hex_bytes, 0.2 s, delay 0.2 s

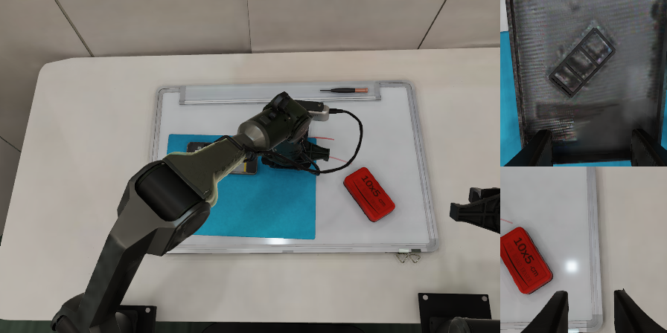R 318 621 192, -4 83 56, 100 5 -1, 25. L 35 846 343, 1 100 4, 99 0 -14, 46. Camera 874, -5 93 37, 100 5 0

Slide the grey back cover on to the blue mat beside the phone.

800800800800800800BEC75680E7F78087E77C38A4
